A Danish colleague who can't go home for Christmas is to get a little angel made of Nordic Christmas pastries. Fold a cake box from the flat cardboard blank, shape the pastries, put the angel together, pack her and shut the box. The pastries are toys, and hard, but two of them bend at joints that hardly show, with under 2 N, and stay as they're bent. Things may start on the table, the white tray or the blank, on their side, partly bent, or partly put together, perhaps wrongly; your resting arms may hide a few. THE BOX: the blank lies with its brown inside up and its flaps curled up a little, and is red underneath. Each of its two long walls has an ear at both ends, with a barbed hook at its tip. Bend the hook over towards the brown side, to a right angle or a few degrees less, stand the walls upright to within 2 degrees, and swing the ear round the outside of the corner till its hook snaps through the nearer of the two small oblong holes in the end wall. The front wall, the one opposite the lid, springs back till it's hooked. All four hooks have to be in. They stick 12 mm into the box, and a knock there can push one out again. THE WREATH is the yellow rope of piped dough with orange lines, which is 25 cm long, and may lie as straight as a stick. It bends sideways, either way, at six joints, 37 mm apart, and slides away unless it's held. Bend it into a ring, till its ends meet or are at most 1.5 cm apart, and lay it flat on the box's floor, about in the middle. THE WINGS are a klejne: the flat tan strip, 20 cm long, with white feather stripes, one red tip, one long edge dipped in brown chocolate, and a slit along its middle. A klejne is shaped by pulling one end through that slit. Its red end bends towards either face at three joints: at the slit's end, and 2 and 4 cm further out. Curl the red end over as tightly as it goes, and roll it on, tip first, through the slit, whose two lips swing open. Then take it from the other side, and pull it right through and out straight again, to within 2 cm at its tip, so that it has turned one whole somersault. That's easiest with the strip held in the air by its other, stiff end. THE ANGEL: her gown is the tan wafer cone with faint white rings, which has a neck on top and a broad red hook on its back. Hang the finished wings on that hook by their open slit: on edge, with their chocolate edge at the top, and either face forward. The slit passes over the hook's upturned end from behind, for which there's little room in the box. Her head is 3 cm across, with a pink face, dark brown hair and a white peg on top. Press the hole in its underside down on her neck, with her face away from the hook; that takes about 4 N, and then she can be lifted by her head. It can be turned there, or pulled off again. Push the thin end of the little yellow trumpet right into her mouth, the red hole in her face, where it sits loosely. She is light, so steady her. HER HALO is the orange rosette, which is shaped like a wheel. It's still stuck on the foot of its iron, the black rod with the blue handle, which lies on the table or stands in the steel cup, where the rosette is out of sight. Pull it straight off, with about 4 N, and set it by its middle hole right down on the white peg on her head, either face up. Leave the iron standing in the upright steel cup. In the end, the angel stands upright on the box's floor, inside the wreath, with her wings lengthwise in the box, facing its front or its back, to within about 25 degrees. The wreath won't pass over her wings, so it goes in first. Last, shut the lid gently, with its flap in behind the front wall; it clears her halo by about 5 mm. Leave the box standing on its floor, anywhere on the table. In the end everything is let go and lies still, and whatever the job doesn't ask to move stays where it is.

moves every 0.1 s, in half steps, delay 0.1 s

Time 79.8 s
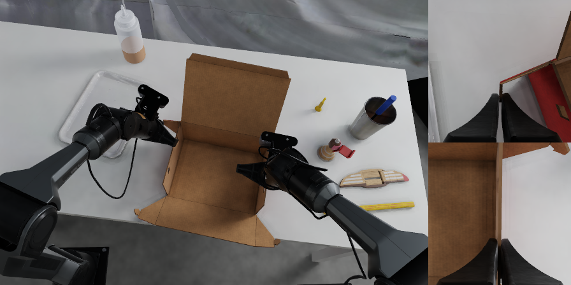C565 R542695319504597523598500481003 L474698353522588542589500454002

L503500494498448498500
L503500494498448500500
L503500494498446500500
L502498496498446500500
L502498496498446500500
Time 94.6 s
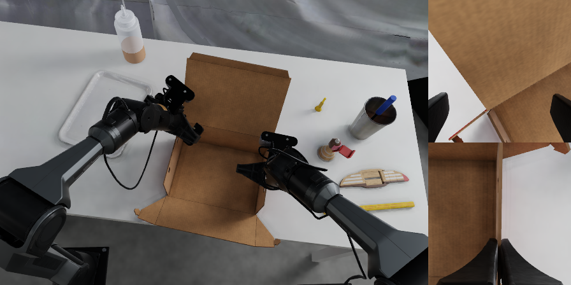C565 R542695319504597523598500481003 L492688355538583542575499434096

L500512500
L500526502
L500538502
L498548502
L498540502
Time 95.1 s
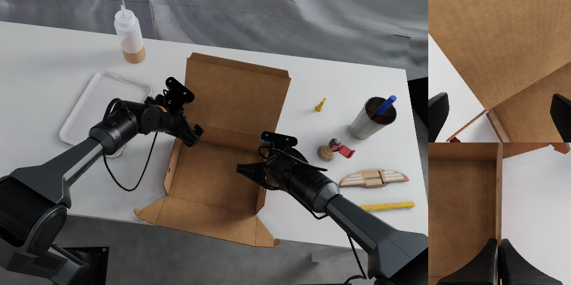C565 R542695319504597523598500481003 L492691354538582542574499433096

L498526502
L497516490500494502496
L496512482500490502500
L494512480500490500500
L493506487502480500490
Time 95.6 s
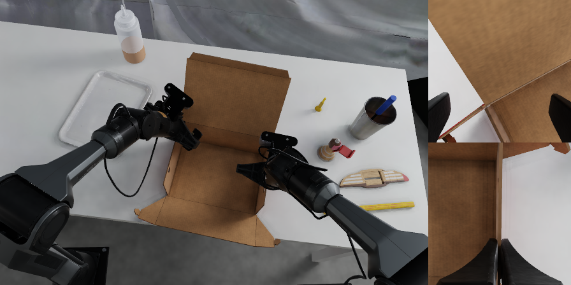C565 R542695319504597523598500481003 L491695353536583542577499436093

L487502493502470500495
L490504495500472500490
L489508493494470505490
L489510489489466507490
L493510489485460507490
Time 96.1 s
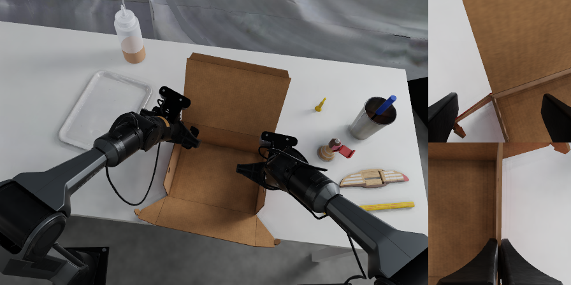C565 R542695319504597523598500481003 L488694353528583548587499451077

L495512490483460508490
L497514492487468507490
L497516492490478505490
L497516492492486505490
L499516494492490505490
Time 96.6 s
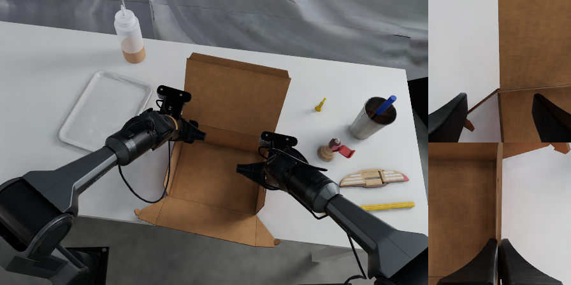C565 R542695319504597523598500481003 L487693352515587548596499472059

L501516494492492505490
L503516492492492505490
L505516492494494503490
L505516492496494502490
L505516492496496502490
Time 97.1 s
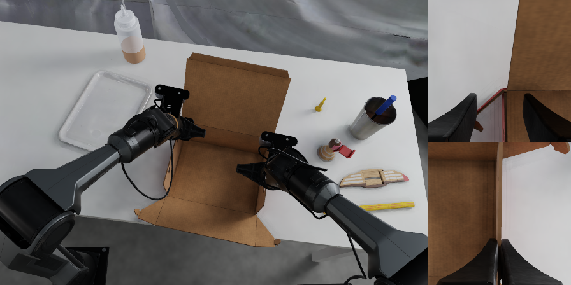C565 R542695319504597523598500481003 L486693353511588546598499479041

L505516493496496502490
L507516493496496502490
L507516493498496502490
L507516493498498504490
L509516493498500504490
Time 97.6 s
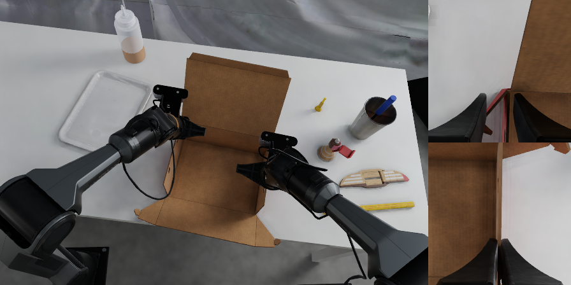C565 R542695319504597523598500481003 L485693353509588546599499484023

L509516491498502502490
L509516491496502502491
L507516493496502502493
L503516494496500502494
L502516496496500502495
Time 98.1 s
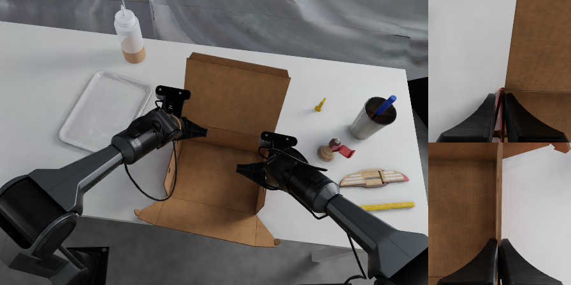C565 R542695319504597523598500481003 L486693352509588547598499483008

L500516496496500502495
L498516496
L498516496
L500516496
L500516496496498502505
L498516496
L500516496
R496498500500502496500 L498514496
R490498501499502492500 L498512496
R488498503499502490500 L498508498
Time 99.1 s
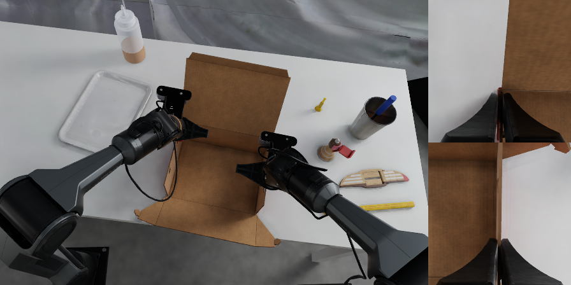C565 R542695319505597523598500482003 L487693352509588547598500482005

R486498503497500488500 L498506498
R488498503497500492500 L498506498
R492498503 L498508498
R494500503 L498508498
R494500503 L498506498
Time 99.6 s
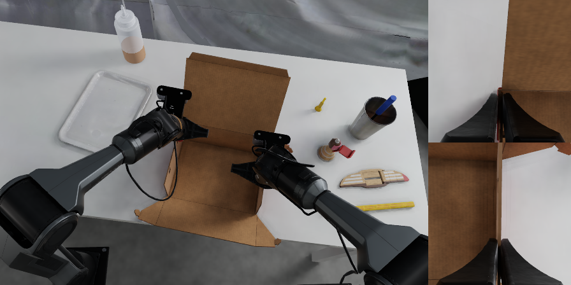C565 R541695320510597522598494482003 L487693352509588546598500482005

R494498503 L498508498
R494500503 L498508498
R494500503 L498508498
R494500503 L498508498
R494498503 L498508498
R494498503 L498506498
R496500500 L498506498
R496500500 L500506498
R496500500 L498506498
R496500500500500502520 L498506498
R496500500500500502520 L498506498
